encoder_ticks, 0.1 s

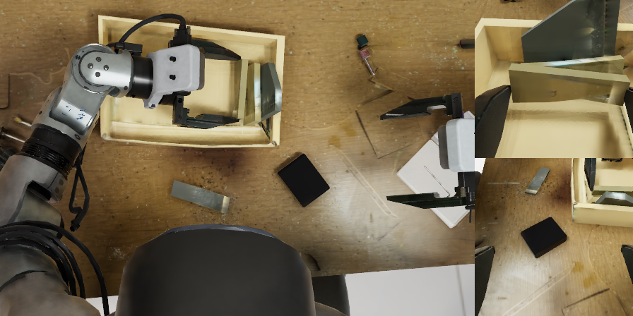R joints -12 -70 7 5 42 -16 88, 189 -174 127, -7 87 -49, 100 7 -2, 82. L joints -45 33 -39 32 -24 -8 -65, 276 4 29, -2 -92 -38, -100 2 2, 72. Camera 126 11 844, 8 -2 -100, 2 -100 2
1912,1254,2131,2100,2525,1869,3052,82,1533,2428,1609,2414,1772,1955,1306,72

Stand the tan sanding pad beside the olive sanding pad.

1912,1254,2131,2100,2525,1869,3052,82,1532,2394,1598,2461,1793,1923,1313,61
